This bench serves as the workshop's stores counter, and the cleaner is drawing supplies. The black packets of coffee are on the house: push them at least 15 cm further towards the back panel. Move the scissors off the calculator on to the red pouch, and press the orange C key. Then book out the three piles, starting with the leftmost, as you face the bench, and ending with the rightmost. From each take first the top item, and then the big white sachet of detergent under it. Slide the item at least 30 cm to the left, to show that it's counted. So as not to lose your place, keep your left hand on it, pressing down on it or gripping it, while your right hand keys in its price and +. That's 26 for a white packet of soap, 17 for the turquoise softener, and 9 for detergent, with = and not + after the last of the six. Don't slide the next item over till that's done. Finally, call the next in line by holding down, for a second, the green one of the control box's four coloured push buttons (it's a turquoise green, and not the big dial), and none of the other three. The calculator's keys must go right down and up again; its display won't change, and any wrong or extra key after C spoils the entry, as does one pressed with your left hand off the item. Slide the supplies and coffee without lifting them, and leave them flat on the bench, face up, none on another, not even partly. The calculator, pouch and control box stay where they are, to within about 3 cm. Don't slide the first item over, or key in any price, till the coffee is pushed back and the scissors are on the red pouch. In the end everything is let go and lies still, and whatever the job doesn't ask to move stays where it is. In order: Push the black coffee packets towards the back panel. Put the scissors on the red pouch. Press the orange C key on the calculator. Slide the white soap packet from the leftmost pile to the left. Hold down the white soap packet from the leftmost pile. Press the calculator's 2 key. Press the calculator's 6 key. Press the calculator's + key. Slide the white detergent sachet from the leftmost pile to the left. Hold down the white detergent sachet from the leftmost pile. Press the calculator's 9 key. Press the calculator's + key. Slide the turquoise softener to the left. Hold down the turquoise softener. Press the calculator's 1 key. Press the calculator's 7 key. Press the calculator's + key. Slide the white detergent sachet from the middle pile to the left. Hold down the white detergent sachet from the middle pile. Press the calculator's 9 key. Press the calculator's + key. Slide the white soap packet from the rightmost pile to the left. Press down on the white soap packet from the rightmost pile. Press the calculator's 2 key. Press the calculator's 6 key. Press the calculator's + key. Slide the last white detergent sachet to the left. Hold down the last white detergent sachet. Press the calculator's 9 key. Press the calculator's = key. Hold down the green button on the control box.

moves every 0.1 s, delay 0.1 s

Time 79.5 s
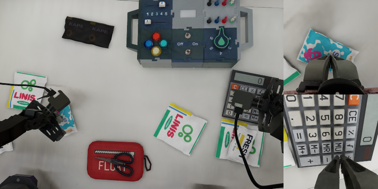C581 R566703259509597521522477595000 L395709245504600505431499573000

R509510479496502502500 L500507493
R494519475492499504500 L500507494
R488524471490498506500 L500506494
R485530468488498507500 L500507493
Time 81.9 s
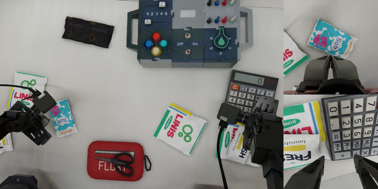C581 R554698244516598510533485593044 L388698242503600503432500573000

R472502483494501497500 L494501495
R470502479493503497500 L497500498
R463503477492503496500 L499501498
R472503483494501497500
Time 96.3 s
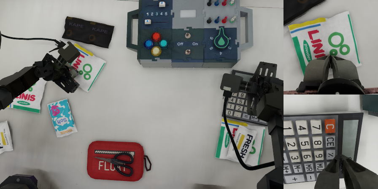C581 R557702271507598521522478595000 L409711286520596518431501573000

R505495503 L502504499
R503495504 L501505499
R502496504 L501505499
R501496503 L501505499
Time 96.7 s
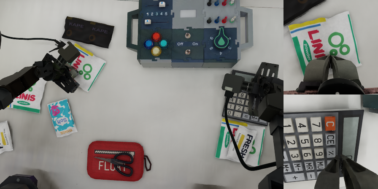C581 R558702271507598520522478595000 L409711286520596518431501573000

R501497503 L501505499
R501497502 L502504499
R500498501 L501505499
R500498501 L501505499
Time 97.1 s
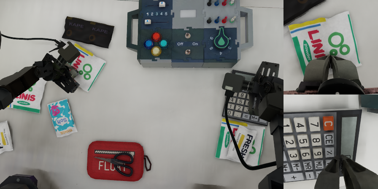C581 R558702271507598521522478595000 L409711286520596518431501573000

R500498501 L501505499
L501505498
L502504499
L501505499
L501505499
L501505499
R499510488496500501500 L501505499
R497520477492500503500 L502504499
R495526470490500504500 L502504499
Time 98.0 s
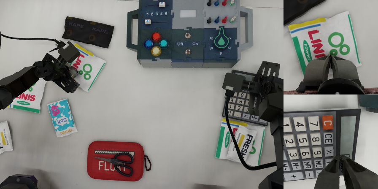C581 R559702271507598520522478595000 L409711286520596518431501573000

R491532466488500504500 L501504499
R487536464486499505500 L501505499
R487534466486499505500 L502505499
R490524475490500504500 L501505499
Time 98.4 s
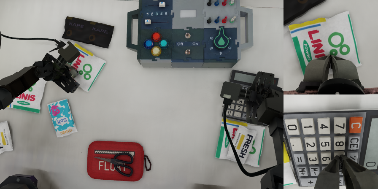C581 R557708263504599512523488597000 L409711286520596518431501573000

R492519481493500503500 L502504499
R497508492497500501500 L501505498
R501498503501500499500 L501505499
R503492510504499498500 L501505499
R506483518507500497500 L501505498
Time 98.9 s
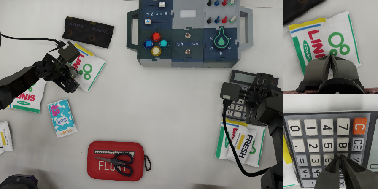C581 R557709263503599510523489597000 L409711286520596518431501573000

R509475526511500496500 L501505499
R509478524510500497500 L501505499
R514489503506500497500 L501505499
R520498482 L501504498
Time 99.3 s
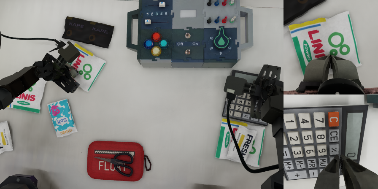C581 R560702269507598521522478595000 L409711286520596518431501573000

R522504469 L501504499
R523506465 L501505498
R522506464499501499500 L501505499
R509515464495501502500 L501505498
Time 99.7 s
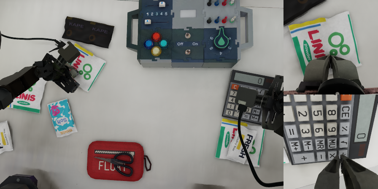C581 R568702261510597523522476595000 L409711286520596518431501573000

R496523463491500505500 L501505498
R488527465489499506500 L501505498
R481532464487499507500 L501505499
R479535463486499508500 L501505498
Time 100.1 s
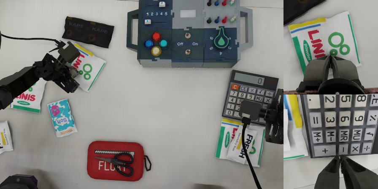C581 R569706251507598516523483596000 L409711286520596518431501573000

R479533465487499508500 L501505499
R486523475491499505500 L501505498
R489517482493499504500 L501505498
R495507492497500501500 L501505498
